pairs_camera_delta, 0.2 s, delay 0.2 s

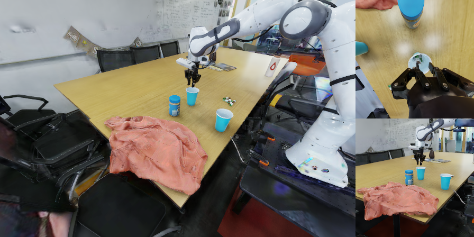R 94 -240 972, -6 79 61, -63 -50 59, 39. Camera 565, 4 -79 -61

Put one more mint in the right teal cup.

position x=+38 y=-53 z=-12 rotation rx=+0.2 ry=+1.5 rz=-0.8 grip=+49
